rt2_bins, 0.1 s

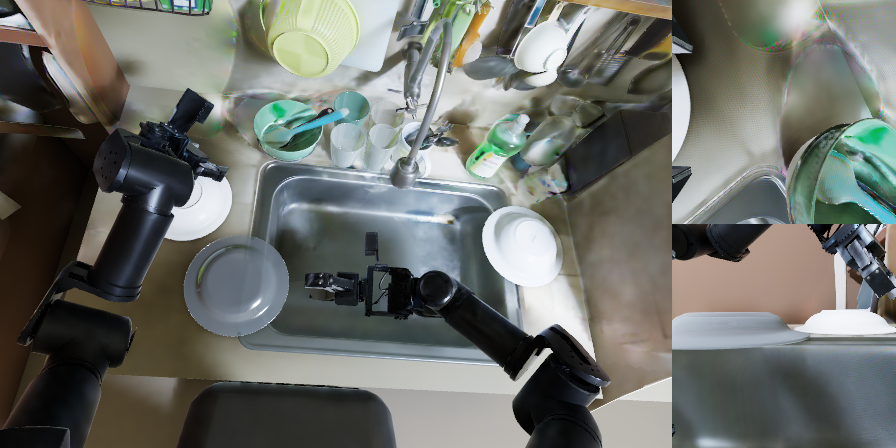R 343 -8 17, -1 99 -14, 1 -14 -99, 107. L 591 218 64, 46 -30 -83, -55 -83 0, 81. Camera 150 3 847, 38 -8 -92, 7 -99 12

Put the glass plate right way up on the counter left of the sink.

0 128 128 128 128 128 128 0 130 128 127 128 127 130 65
